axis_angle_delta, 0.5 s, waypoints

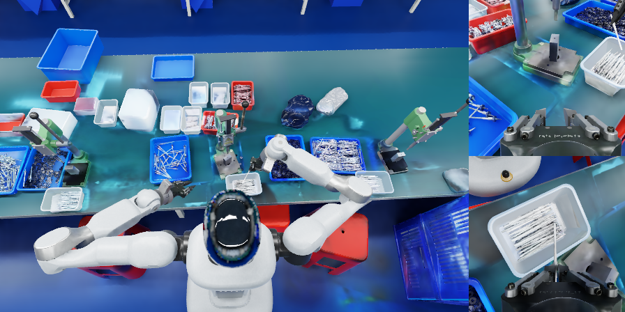R 439 -113 147, 8 35 -93, 34 87 36, 6. L 370 186 137, 53 -53 -67, -71 -71 0, 27. Camera -143 11 1407, 47 -3 -88, -3 -100 2

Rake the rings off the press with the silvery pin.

right position: -1.5 0.1 -2.1; rotation: 0.09 0.73 -0.68 21.3; gripper: 0.0
left position: 0.0 0.0 0.0; rotation: 0.51 0.66 0.55 0.1; gripper: 2.8
